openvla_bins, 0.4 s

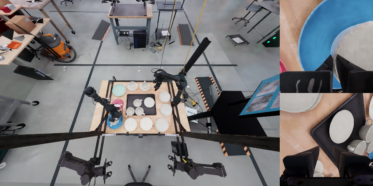R 212 -41 1033, -27 78 56, -43 42 -80, 30. L -298 287 962, -5 61 79, -22 76 -61, 5. Camera 1055, 0 -41 -91

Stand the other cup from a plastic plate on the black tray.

128 128 128 128 128 128 97 129 116 100 128 128 128 0
